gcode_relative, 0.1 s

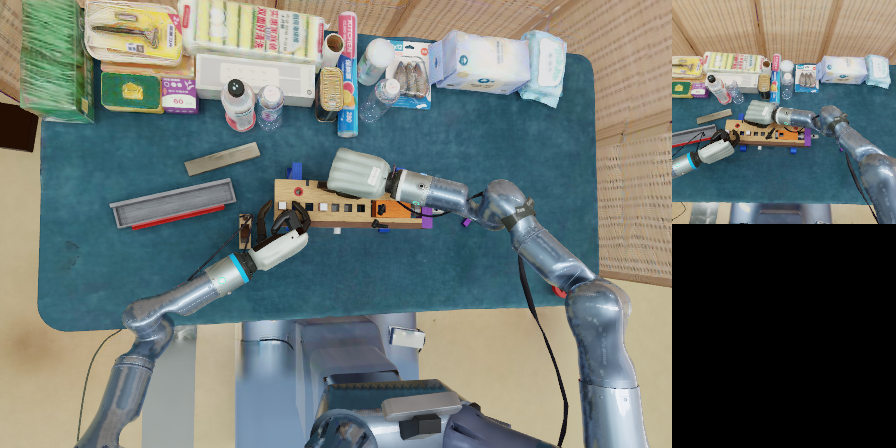R 449 88 156, -36 23 -90, 26 95 14, 0, tips -13 101 103, -34 106 135, -40 78 98, -55 78 85, -68 79 71. L 422 198 172, 87 -2 -50, -2 -100 0, 39, tips -5 94 122, 12 124 148, 17 79 86, 33 80 75, 51 81 70. Camera 352 246 948, 4 -20 -98, -1 -98 20

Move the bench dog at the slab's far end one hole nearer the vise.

T1 G91 G1 X0.0 Y-0.2 Z-0.3
T2 G91 G1 X0.4 Y-0.3 Z0.1 A0.0 B0.0 C0.0 S0.0
T2 M100 (thumb) -2.1 5.4 -11.5
T2 M100 (index) -0.6 -12.9 -4.2
